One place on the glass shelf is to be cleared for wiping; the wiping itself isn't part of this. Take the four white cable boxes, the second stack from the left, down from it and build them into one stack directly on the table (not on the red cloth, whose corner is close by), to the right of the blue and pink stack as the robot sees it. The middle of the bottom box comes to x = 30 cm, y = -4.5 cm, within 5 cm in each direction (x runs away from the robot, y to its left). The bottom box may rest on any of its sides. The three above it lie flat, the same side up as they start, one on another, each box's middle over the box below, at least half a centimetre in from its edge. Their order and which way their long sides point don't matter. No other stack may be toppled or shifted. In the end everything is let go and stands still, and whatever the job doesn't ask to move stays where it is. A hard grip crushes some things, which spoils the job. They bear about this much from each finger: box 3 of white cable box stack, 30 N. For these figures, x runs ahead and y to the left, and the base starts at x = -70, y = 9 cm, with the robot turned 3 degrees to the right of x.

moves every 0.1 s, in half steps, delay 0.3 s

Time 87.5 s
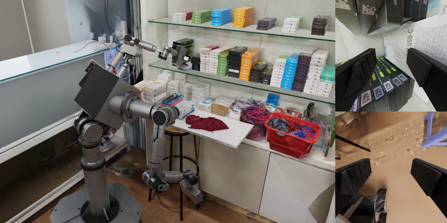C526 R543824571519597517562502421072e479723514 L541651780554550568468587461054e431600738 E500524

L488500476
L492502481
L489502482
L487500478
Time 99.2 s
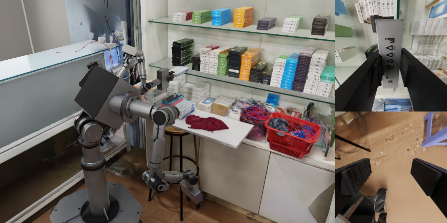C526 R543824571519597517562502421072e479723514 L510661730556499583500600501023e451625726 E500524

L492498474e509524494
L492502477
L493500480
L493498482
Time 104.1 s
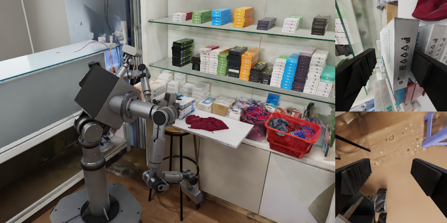C526 R543824571519597517562502421072e479723514 L521702689553538576478592469055e459638688 E500524

L485502476
L485502476
L485500476
L489500482
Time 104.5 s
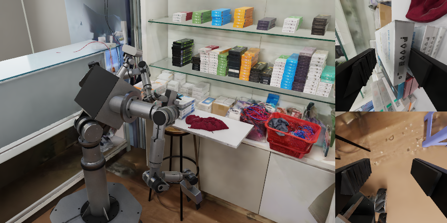C526 R543824571519597517562502421072e479723514 L520701687550548572472588461055e459636693 E500524

L491492486
L489482484e501506496
L489480482e501508496
L490482483501500498500
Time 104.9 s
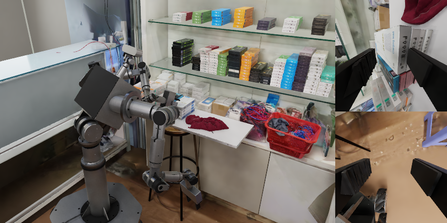C526 R543824571519597517562502421072e479723514 L517701683550548572472588461055e459636690 E500524

L491480486505500496500
L491478486
L492476487504500498500
L492476487505500496500
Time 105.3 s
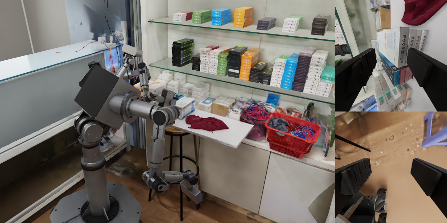C526 R543824571519597517562502421072e479723514 L514697680551547572473588462055e459637689 E500524

L491478486505500496500e500506490
L492480487e500510493
L496492492
hold
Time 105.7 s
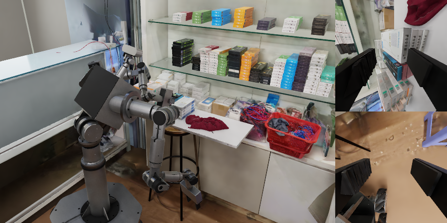C526 R543824571519597517562502421072e479723514 L512692677551543574475590465055e458635685 E500524

hold
hold
hold
hold
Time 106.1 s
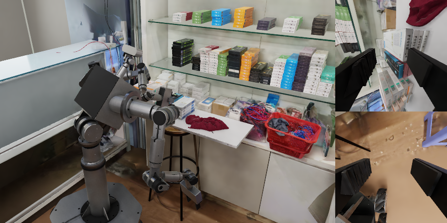C526 R543824571519597517562502421072e479723514 L512690676552542574476591465055e458636685 E500524

hold
hold
hold
hold
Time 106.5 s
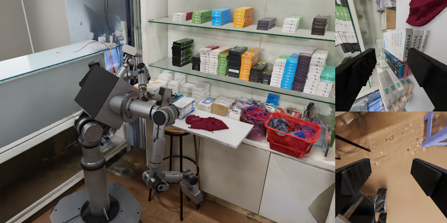C526 R543824571519597517562502421072e479723514 L512690676552542574476591465055e458636685 E500524

hold
hold
hold
hold
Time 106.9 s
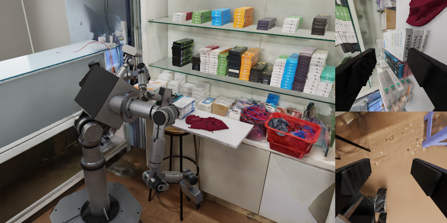C526 R543824571519597517562502421072e479723514 L512690676552542574476591465055e458636685 E500524

done
